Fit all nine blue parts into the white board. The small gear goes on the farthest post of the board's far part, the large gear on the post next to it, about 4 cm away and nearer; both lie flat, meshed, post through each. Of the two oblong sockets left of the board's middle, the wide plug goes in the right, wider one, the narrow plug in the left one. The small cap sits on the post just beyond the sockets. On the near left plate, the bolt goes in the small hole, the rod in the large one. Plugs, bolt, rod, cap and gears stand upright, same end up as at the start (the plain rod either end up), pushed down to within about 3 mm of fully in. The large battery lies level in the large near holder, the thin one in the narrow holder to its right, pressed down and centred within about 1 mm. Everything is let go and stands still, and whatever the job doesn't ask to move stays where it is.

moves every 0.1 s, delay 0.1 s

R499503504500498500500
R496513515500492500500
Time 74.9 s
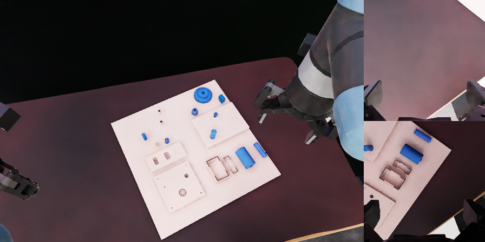C562 R549617308498600498588501453085 L428612281502600504589500454085

R490529530500483500500
R482548546501472500500
R472569558501462500500
R462587564501454500500
R452602562501449499500
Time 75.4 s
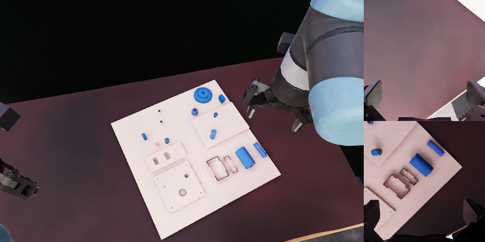C562 R546626318499600499596501471085 L428612281502600504589500454085

R460584546500459499500
R456589538500458499500
R454590528500459499500
R452592522500459499500
R455586514500462500500
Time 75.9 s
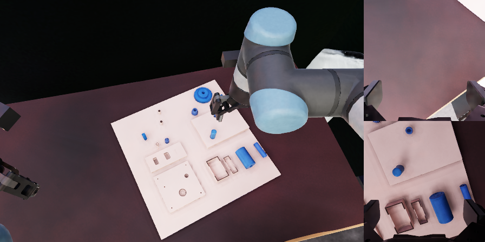C562 R533652334500600500599500516085 L428612281502600504589500454085

R463570507500470500500
R475548502500479500500
R485530499500488500500
R492517498499493500500
R496509497499497500500
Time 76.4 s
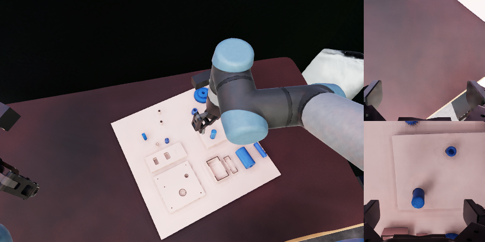C562 R523670338500600501590500544085 L428612281502600504589500454085

R498506497
R499504496
R499503497
R499502497
R500501498
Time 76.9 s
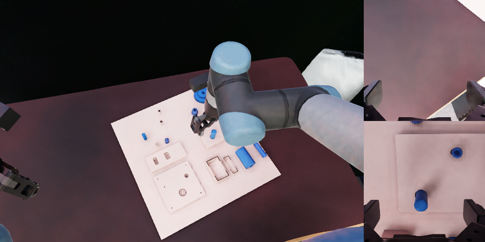C562 R522672337500600500589500545085 L428612281502600504589500454085

hold
hold
hold
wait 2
R501501500500500500460
R502503498500500500460
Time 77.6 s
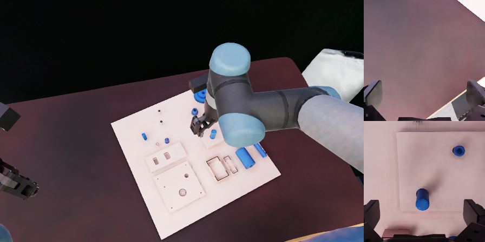C562 R522673337500600500589500546085 L428612281502600504589500454085

R502504497500500500460
R502506498
R502507499500500500463
R501507500500500500478
R501507500500500500487
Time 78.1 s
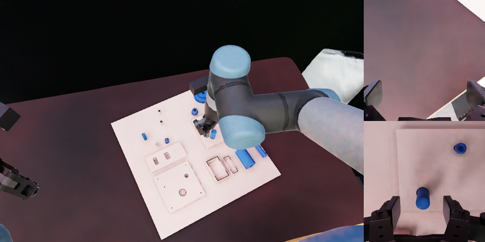C562 R522674336500600499589500546045 L428612281502600504589500454085

R501507500500500500487
R501506500
R501506501
R501505501
R501505501
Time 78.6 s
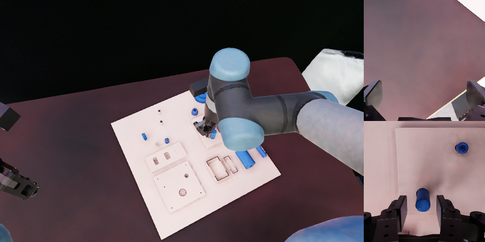C562 R522675336500600499589500546032 L428612281502600504589500454085

R501505501
R501505501
R501505501
R501506501
R501506500
